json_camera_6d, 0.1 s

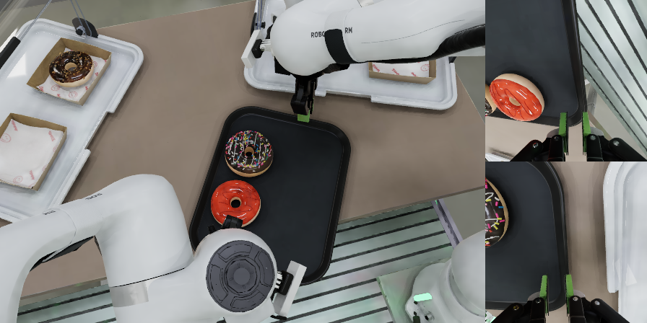R 127 -101 901, 8 62 78, 34 -75 57, 22. L -42 160 767, -12 15 98, -33 93 -18, 21. Camera 812, 0 -45 -89
{"right": {"position": [0.127, -0.101, 0.901], "rotation": [-0.937, -0.224, 0.270, 0.342, -0.750, 0.566], "gripper": 0.022}, "left": {"position": [-0.042, 0.160, 0.767], "rotation": [0.936, 0.347, 0.058, -0.332, 0.927, -0.176], "gripper": 0.021}}

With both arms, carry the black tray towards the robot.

{"right": {"position": [0.140, -0.107, 0.907], "rotation": [-0.963, -0.180, 0.202, 0.267, -0.758, 0.595], "gripper": 0.022}, "left": {"position": [-0.040, 0.169, 0.767], "rotation": [0.950, 0.301, 0.081, -0.282, 0.941, -0.185], "gripper": 0.022}}
